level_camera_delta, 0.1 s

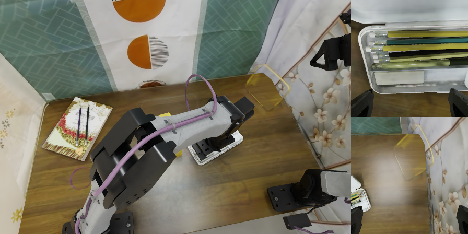R 397 342 346, -6 88 48, 99 -1 14, 90. L 117 609 206, 2 100 1, 87 -2 48, 75. Camera 665, 0 88 47, 100 0 0

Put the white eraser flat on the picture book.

R500500500 L495519494497499504501
